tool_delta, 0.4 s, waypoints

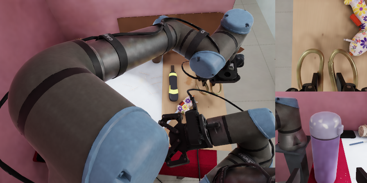R -3 592 150, -93 38 -3, -3 0 100, 88. L 232 674 402, -1 100 -1, -100 -1 0, 33. Camera 753, -7 87 48, 100 7 0

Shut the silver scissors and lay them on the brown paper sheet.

R500500500500500500499 L498484512501499519467
